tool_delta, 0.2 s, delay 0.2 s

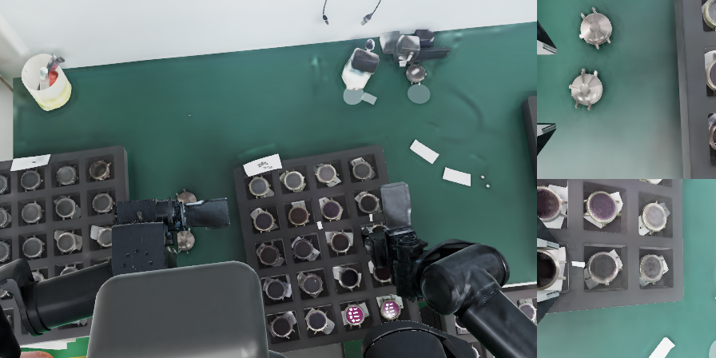R 217 1192 221, -6 90 43, 99 -1 15, 39. L -192 1178 213, 1 100 1, 12 1 -99, 64. Camera 1245, 0 96 27, 100 0 0

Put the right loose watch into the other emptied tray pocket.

R496498510500500500489 L500500500500500500502
